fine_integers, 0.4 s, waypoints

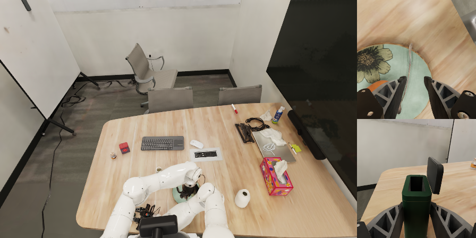R 290 216 41, 39 90 -21, 92 -40 0, 32. L 343 -132 84, -17 11 -98, -70 69 20, 28. Camera -122 -66 1248, 70 -4 -71, -9 -100 -3
29011,21554,4109,-16877,-11051,-13708,3158,34301,-13248,8384,11648,-27794,-2536,2839

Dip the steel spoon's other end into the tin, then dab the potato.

29009,21555,4111,-16885,-11052,-13721,2174,34619,-12872,7269,11793,-27732,-2602,2876
